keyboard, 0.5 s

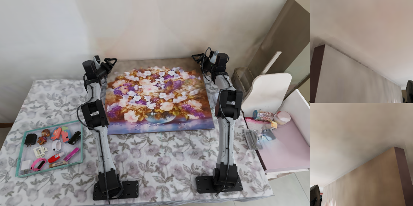R 249 757 837, -64 19 75, 45 88 15, 92. L -282 759 815, 53 17 83, 46 -88 -11, 91. Camera 861, -2 83 56, 100 2 0

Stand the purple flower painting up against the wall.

R> a2 r11 i2 l2 x5 L> a2 r5 w1 i1 j3 x5
